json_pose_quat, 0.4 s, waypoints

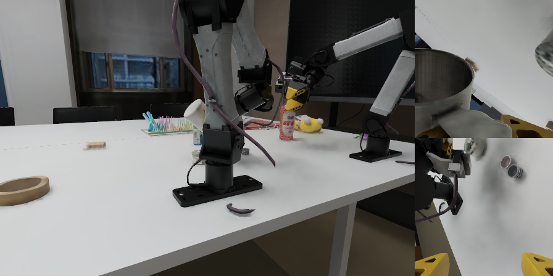R 188 -79 181, -9 82 -56, 48 -46 -75, 50. L 212 231 116, 69 49 -53, -71 32 -63, 16. Camera -404 538 219, 88 -43 -21, -44 -90 0
{"right": {"position": [0.188, -0.079, 0.181], "rotation": [0.460, -0.851, -0.239, -0.078], "gripper": 0.050}, "left": {"position": [0.212, 0.231, 0.116], "rotation": [0.484, -0.579, 0.654, -0.053], "gripper": 0.016}}

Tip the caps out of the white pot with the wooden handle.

{"right": {"rotation": [0.460, -0.851, -0.240, -0.079]}, "left": {"position": [0.237, 0.246, 0.131], "rotation": [0.484, -0.697, 0.508, -0.151], "gripper": 0.001}}
